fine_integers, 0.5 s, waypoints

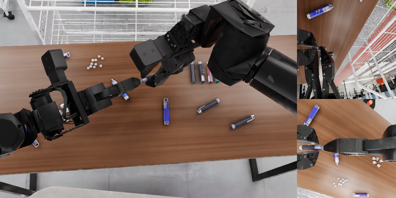R 478 -62 127, -4 37 -93, 88 46 15, 14. L 463 -33 136, 48 -72 -50, -3 -58 81, 3. Camera 145 -10 901, 34 -6 -94, -6 -100 5
47761,-6222,12721,-14556,-24820,-4509,1391,46253,-3287,13585,21293,2495,5575,255

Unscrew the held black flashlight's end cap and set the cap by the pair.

47899,-6428,12640,-14526,-24830,-4520,0,46088,-3284,13718,17793,11025,332,0
